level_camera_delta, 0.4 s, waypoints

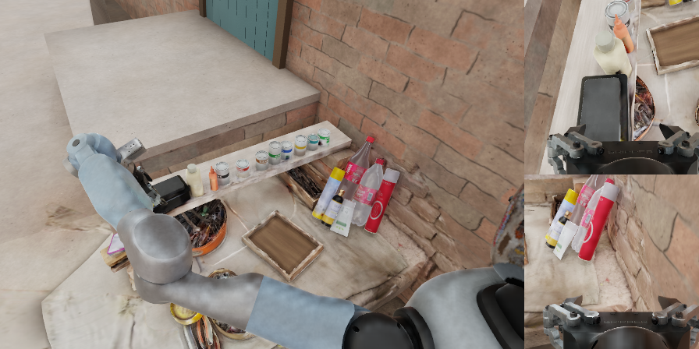R 690 867 502, -27 58 77, 94 0 33, 104. L -316 720 661, 22 88 41, 60 21 -77, 101. Camera 1099, 1 69 72, 100 -1 0

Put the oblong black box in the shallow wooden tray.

L478507508494502505502
